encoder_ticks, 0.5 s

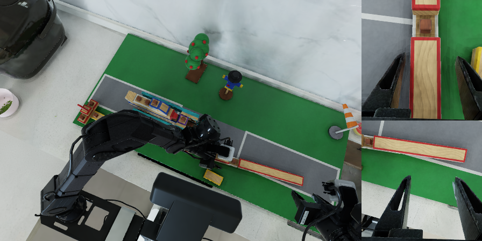R joints 3 58 -42 23 5 -7, 251 -304 203, 51 11 -85, 21 -98 0, 49. L joints -48 125 -75 -9 -17 38, 292 -92 52, 3 -73 -68, -100 -6 1, 53. Camera 179 19 740, 27 10 -96, 35 -94 0
2082,2706,1568,2311,2101,1968,49,1504,3475,1197,1945,1856,2485,53

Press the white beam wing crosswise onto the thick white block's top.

2082,2706,1568,2311,2101,1968,49,1499,3496,1177,1934,1860,2484,11
